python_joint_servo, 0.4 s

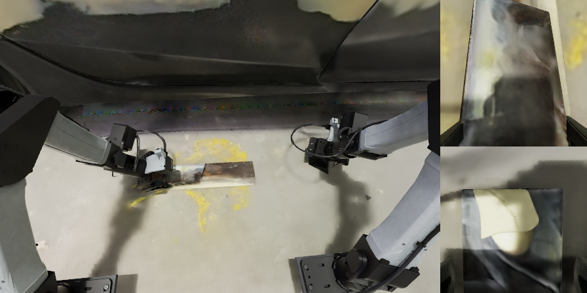R joints -18 124 48 10 0 1, 363 -429 14, 38 -13 -91, -33 -95 0, 89. L joints -13 131 52 0 42 71, 307 122 19, 0 -69 -73, -100 -2 2, 69. Camera 57 2 670, 47 -8 -88, -8 -100 5
right.servo_j([-0.316, 2.164, 0.830, 0.178, 0.008, 0.017])
right.gripper.move(0.089)
left.servo_j([-0.233, 2.281, 0.915, 0.002, 0.735, 1.237])
left.gripper.move(0.069)

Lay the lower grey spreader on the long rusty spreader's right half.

right.servo_j([-0.317, 2.159, 0.828, 0.156, 0.004, 0.020])
right.gripper.move(0.072)
left.servo_j([-0.232, 2.269, 0.914, -0.009, 0.735, 1.238])
left.gripper.move(0.090)
